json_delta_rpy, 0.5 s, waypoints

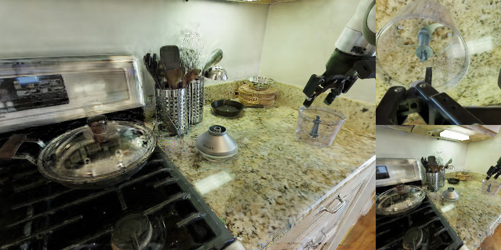R 484 -108 148, 28 -7 -96, 24 97 0, 75. Camera 193 502 355, 79 -41 -46, -47 -88 0

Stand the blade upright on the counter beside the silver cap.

{"arm": {"position": {"x": -16.9, "y": -51.6, "z": -1.1}, "rotation": {"roll": -0.4, "pitch": -1.5, "yaw": -4.9}}}
